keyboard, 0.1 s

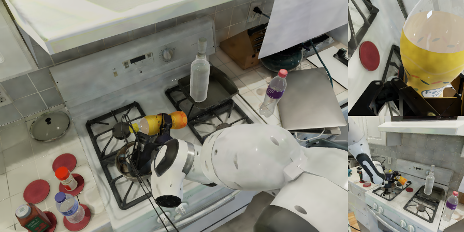R -42 774 569, -8 29 95, 25 -92 30, 62. Camera 959, 0 79 61, 100 0 0

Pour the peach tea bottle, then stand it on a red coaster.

> d1 f1 s3 i1 l2 x40
